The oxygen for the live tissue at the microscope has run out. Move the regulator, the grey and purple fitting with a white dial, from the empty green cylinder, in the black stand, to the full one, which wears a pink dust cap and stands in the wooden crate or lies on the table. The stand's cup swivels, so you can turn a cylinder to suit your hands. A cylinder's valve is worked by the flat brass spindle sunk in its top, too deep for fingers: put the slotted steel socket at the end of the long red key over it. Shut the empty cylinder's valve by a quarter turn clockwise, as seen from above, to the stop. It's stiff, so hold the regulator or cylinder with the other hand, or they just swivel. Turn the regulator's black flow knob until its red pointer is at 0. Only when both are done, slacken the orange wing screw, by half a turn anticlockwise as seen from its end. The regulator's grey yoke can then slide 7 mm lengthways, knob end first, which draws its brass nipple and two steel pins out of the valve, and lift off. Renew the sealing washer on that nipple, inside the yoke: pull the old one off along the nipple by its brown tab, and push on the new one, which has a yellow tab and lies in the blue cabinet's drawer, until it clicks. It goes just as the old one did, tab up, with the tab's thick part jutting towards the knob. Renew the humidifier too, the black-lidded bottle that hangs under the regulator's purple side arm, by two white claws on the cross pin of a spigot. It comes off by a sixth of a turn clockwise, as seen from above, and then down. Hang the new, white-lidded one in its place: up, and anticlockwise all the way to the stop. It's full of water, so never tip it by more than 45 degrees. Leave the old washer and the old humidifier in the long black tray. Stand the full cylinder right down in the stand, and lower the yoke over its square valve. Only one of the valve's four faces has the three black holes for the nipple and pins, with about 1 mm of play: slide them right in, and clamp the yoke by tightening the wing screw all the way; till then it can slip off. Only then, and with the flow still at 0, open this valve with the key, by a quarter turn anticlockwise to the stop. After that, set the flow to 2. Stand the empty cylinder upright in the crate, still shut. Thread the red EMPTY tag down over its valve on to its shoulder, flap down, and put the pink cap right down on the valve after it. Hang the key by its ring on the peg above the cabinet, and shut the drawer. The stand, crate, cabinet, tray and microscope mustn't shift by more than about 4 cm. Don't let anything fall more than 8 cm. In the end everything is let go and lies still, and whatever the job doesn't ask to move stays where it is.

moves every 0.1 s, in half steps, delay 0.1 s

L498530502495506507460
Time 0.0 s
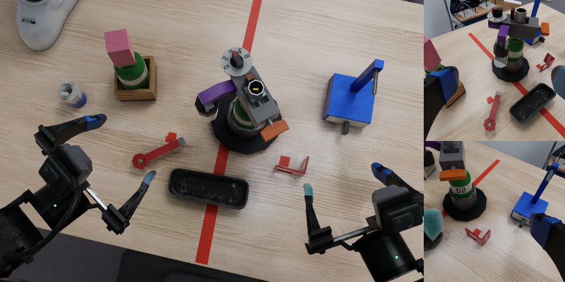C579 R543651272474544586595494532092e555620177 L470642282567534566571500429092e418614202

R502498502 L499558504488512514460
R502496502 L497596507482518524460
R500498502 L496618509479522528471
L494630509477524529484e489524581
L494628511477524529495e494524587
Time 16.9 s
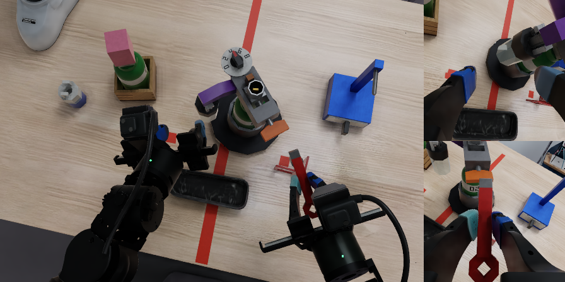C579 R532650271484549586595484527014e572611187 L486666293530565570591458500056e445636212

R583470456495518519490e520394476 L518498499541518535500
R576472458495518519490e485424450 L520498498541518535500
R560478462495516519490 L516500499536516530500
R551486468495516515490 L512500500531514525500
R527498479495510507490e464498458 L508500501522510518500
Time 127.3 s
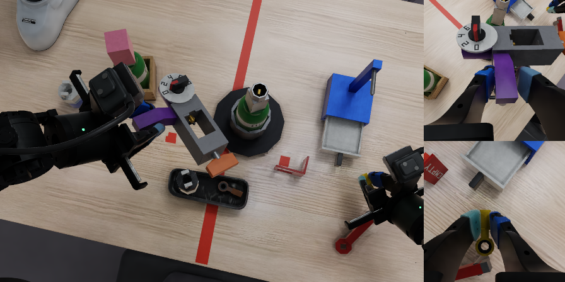C579 R563685275478583552591498542010e577615205 L480635288564571530553487416018e404593243

R548510406494442491491
R540510417497444492491
R532506433497444494490
R522504453497442494490
R515502471499442494490
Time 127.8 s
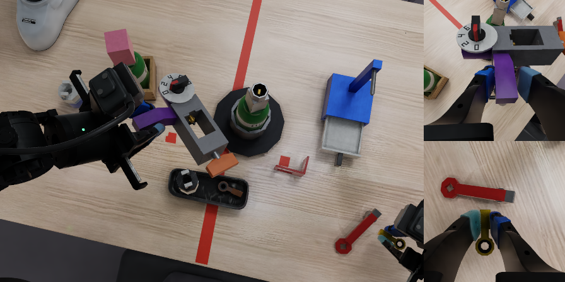C579 R572689249458587527551498586010e580609206 L480635288564571530553487416018e404593243

R507500484503444495490
R500504488504442497490
R498504488502442498490e499506541
R498504488500442498490
R500502490502440498491
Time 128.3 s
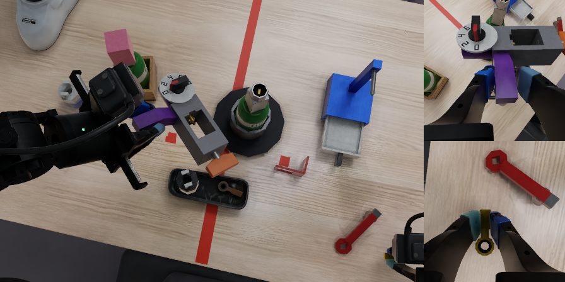C579 R573691241455589501500499600010e580611214 L480635288564571530553487416018e404593243

R498504490502442498491
R496504489500448500491
R494502489500454500491
R495500493500468500491
R495500495500478502491e495510495
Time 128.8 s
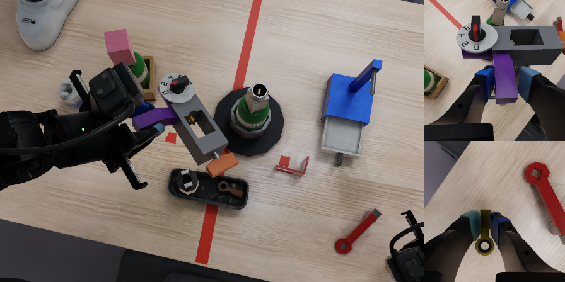C579 R574693236462590480457501590010e580611219 L480635288564571530553487416018e404593243

R496500499500488502491e495512493
R490500500
R492500491
R495498497
R496498499
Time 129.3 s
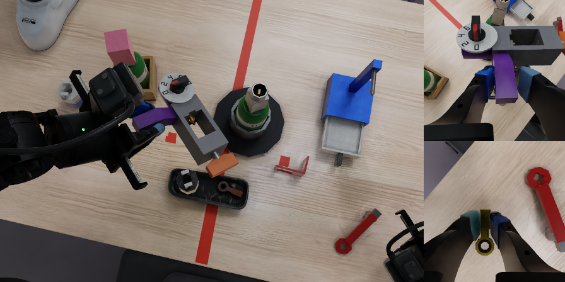C579 R573693236463590478451501587010e579612219 L480635288564571530553487416018e404593243

hold
hold
hold
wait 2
R500520500
R500538500
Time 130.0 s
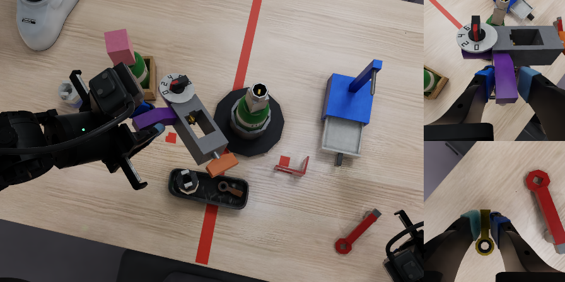C579 R573693236463590478450500587010e579613219 L480635288564571530553487416018e404593243

R498542498
R494536499
R496520499500500502518
R498508498500500502518
R500502498500500500515
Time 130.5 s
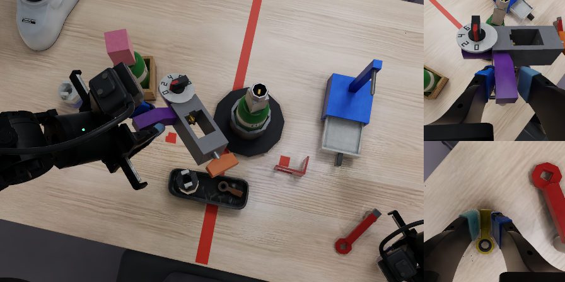C579 R573700237462590479450499587019e575618223 L480635288564571530553487416018e404593243

hold
hold
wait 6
R507482503
R511464506
R516458507
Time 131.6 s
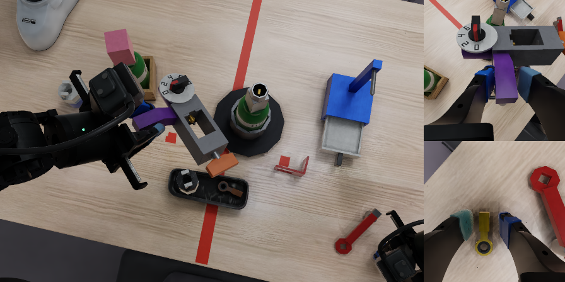C579 R572698236461590478450499586028e575618223 L480635288564571530553487416018e404593243

R518462507
R510476508500514498500
R505488507500528498500
R501492504501552496500
R500494498499570494500
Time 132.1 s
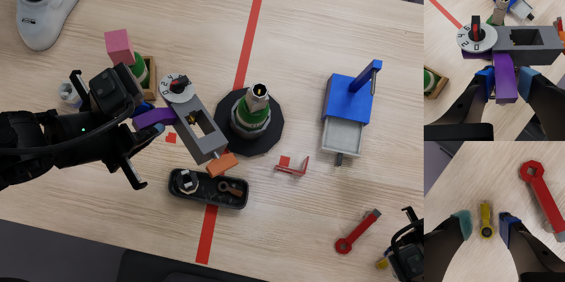C579 R574693239459590484464500593028e579613218 L480635288564571530553487416018e404593243

R502492487497576494500
R505494483495576493500
R504494479493576495500
R502494477493576495500
R500496476495576497500
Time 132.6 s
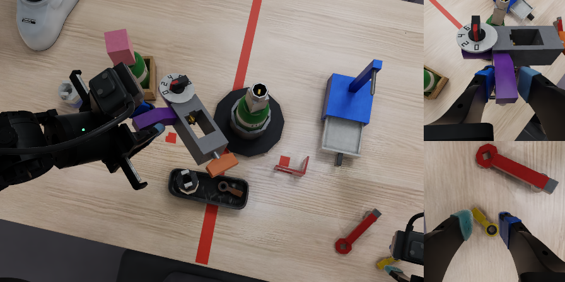C579 R573691241462592514533499594028e581608206 L480635288564571530553487416018e404593243

R497498472495576497500
R497502470495574497500
R493500473498574498500e508460490
R491502475502574498500e505470495
R490502477504572497500
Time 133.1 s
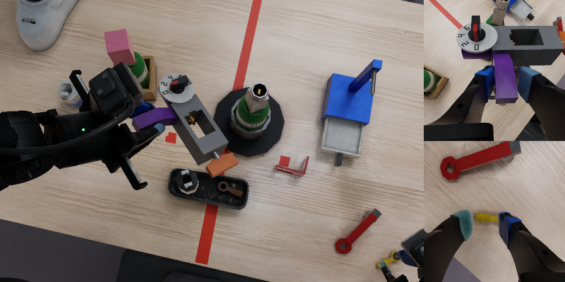C579 R574690240483591537587496549028e582600198 L480635288564571530553487416018e404593243

R487502482508574499500
R482504481510574500500
R479504488514576501500
R478506490518576501500
R478506492520578500500
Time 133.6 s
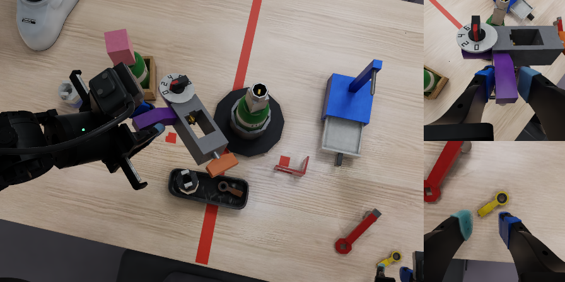C579 R574691236517587546598490483028e580601193 L480635288564571530553487416018e404593243

R478506492520580500500
R479506494520574500500
R479506494520570500500e401568435
R481506495516560499500e398558444
R483508487511554502500
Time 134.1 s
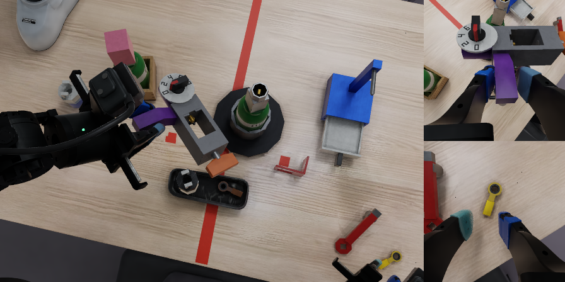C579 R572691235547578541569495428028e565615182 L480635288564571530553487416018e404593243

R486508490509536502500
R498502498508524499500
R502500500504514497500e461514489
R504500501502506498500e472508491
hold
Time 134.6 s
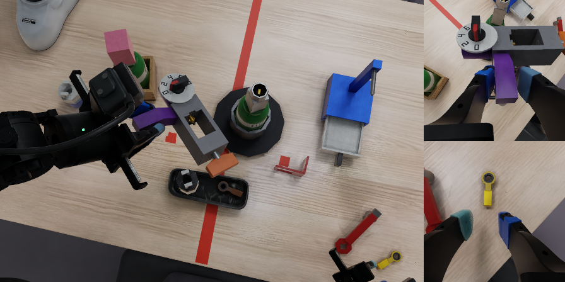C579 R569692234555577533551500414028e553621177 L480635288564571530553487416018e404593243

R501502496
hold
R504498499
hold
hold
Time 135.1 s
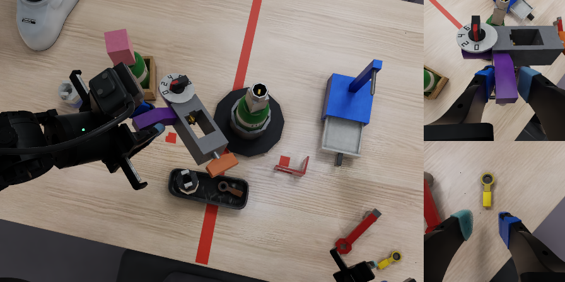C579 R569692234555577532550500414028e551622177 L480635288564571530553487416018e404593243

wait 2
R512510508
R525522516
R532528520
R533528526e486528523
R527524524e481526518
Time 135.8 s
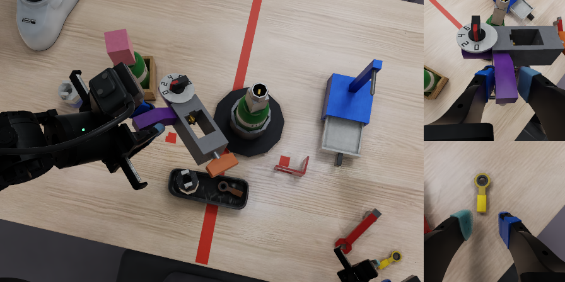C579 R573697234555577532551499414028e551624179 L480635288564571530553487416018e404593243

R517520515
R506512511502504502472
R506502509502502500472
R501502504500502500485
R498502502500502500491
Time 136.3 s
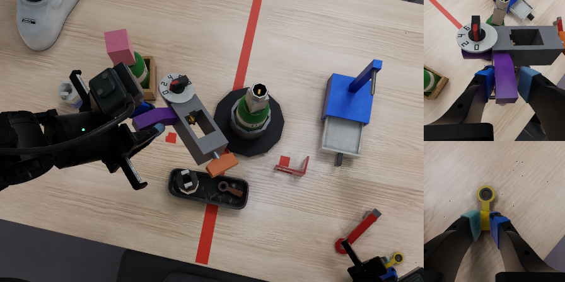C579 R577700237556576532550499414010e549627181 L480635288564571530553487416018e404593243

R498502502500502502491
R498502502500500502491
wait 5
R498476500
R498450500
R487422527509476494491
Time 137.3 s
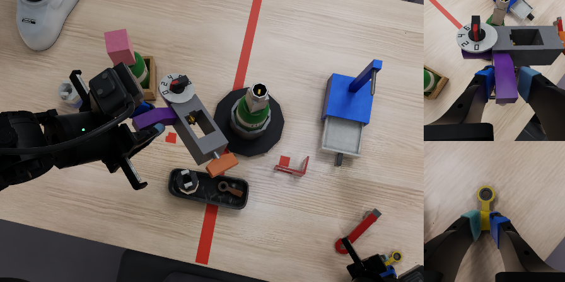C579 R576698238555578531549501413010e550626181 L480635288564571530553487416018e404593243

R474414546514454489491
R464414558516442487491e537454481
R456416561518438489491e536458487
R460416558520442488491 L521488494498500500490
R458416561520440486491 L541476488494500503490
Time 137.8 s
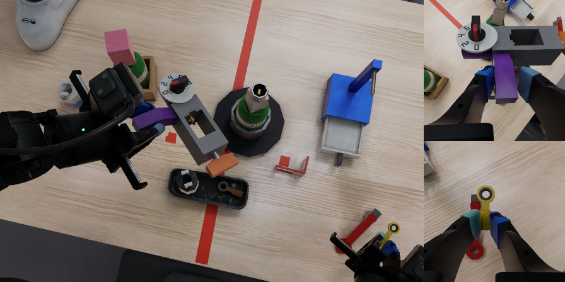C579 R568679250541569560579507439010e559616177 L480635288563572530554487417018e405595245

R459416565520440486491 L576456480492502501490
R455416565520438488491 L595448472489504504490
R455414565522438488491e550460529 L606472466479506510490
R455416565522438486491e547462536 L604506467471508518490e628566598
R460424556521440482491 L581534475469506520490e610544567
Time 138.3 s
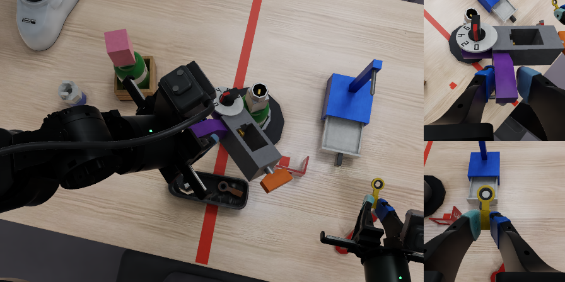C579 R558661266509555583599506486010e571607182 L499630282556581518555480419018e419609260

R461430552524440477491 L560542483473504517490
R467440543527446473491 L535538490479502516490
R474450533529450468491 L525526493486502511490
R478466522528452464491 L514512497493500505490
R479472516530454462491 L506504497
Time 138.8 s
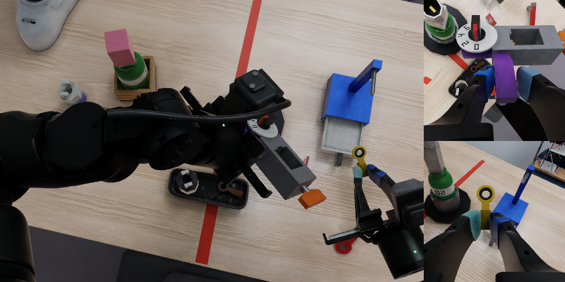C579 R549648275478542588594483531010e579601191 L511638278546589501556472422018e436615269

R480474514530456462491
R480474514530456464491
R480474514530454464491 Le497490507
R480474514530456464491 Le497490507
R480472514530456464491
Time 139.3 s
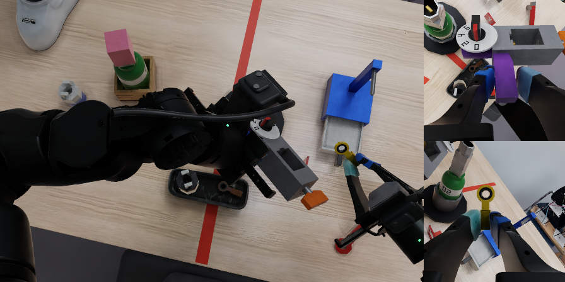C579 R545644278457533584565447554010e581601196 L511638278546589500556472422018e437615270

R480474512530456464491
R480472514530456464491
R480472512528454466491
R478472514530454466491
R478474514530456466491
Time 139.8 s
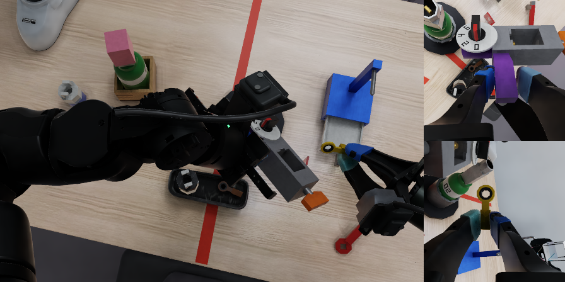C579 R541641279438534571520420556010e582603201 L511638278546589500556472422018e437614270

R476472515530456466491
R478472512530454466491
R478472512528454466491
R478472512528454466491
R478472512530454466491
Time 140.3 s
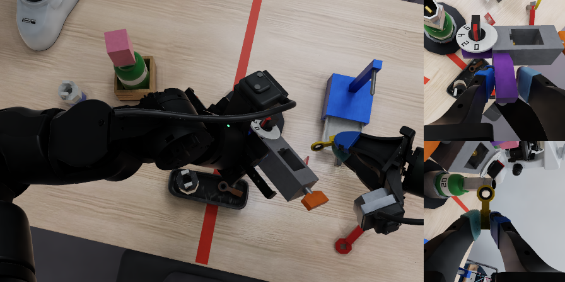C579 R537637282426542553475410536010e582607210 L511638278546589500556472422018e437614270

R478474512530454464491
R477476510528454464491
R477474510528454464490
R477476510528454464491
R477476510528452464490
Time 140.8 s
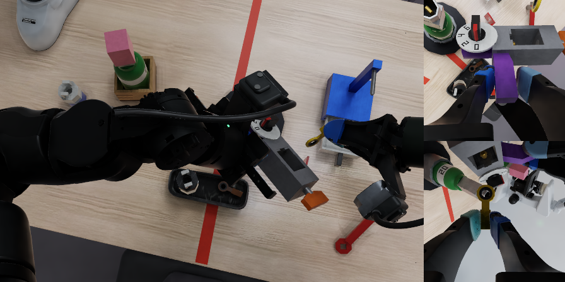C579 R533633284426556536440420501010e581609221 L511638278546589500556472422018e437614270

R476484504525458469490e500476545
R478490500522464474491e504470534
R484504489513478481490
R485516483506490491491
R488518480499494496490
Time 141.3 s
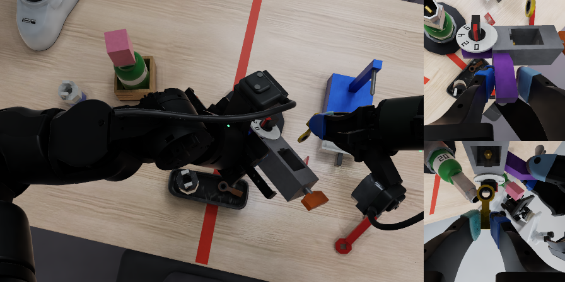C579 R529631285429565527429435473010e581605229 L511638278546589500556472422018e437614270

R497514484497496496491e505490495
R500508490e506490497
R502504491499496496490
R501500494
R499500492
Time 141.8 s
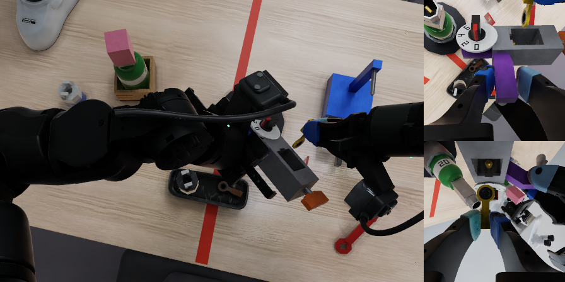C579 R527633284430566527429435472010e581605228 L511638278546589500556472422018e437614270

R499502494
R501502496
hold
hold
hold
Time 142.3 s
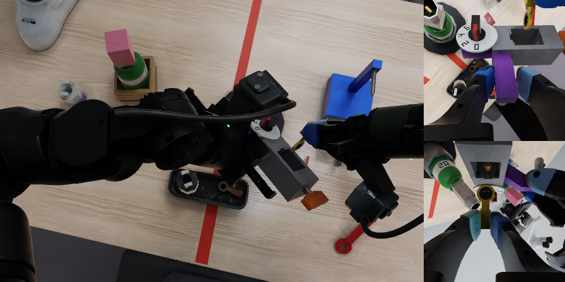C579 R527633283430566526429436471010e581604227 L511638278546589500556472422018e437614270

hold
R497508492
R493514485498502502491
R489518482
R488524480
R488526480e506490491
R488528480e506488491
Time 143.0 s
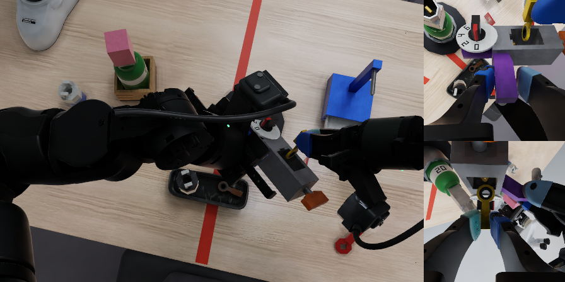C579 R525635281429565527429436470010e582605226 L511638278546589500556472422018e437614270

R492518489
R494506503
R495502505
R499500504
hold
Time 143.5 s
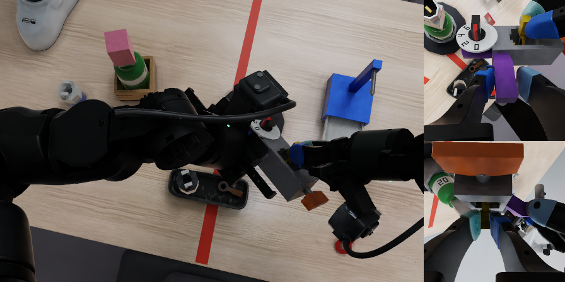C579 R523639278430566525429435472010e582603224 L511638278546589500556472422018e437614270

hold
hold
R498502502498500500491
hold
hold
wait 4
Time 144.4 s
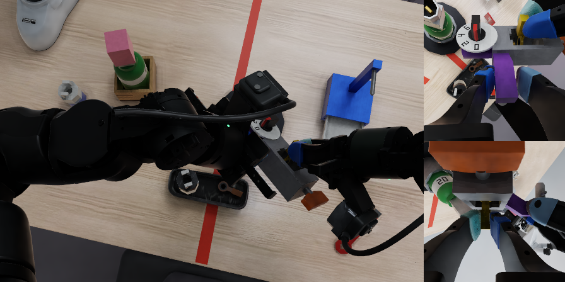C579 R523640278430566525429435472010e582604225 L511638278546589500556472422018e437614270

hold
R498500500
R496502501498500498490
hold
hold
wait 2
